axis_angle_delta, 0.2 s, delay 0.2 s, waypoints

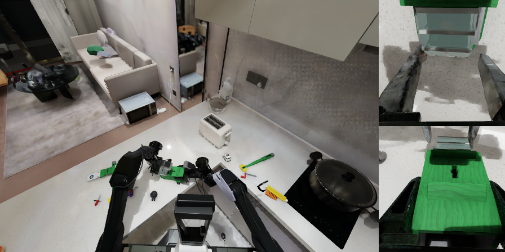R 425 99 62, 14 95 -27, 99 -15 0, 66. L 440 211 56, 12 -15 -98, -98 16 -15, 61. Camera -50 2 966, 70 3 -72, 4 -100 0

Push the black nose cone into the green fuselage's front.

right position: 0.0 0.0 0.0; rotation: 0.14 -0.75 0.65 0.6; gripper: 5.3
left position: -3.0 0.9 2.0; rotation: 0.11 -0.12 0.99 18.5; gripper: 6.2
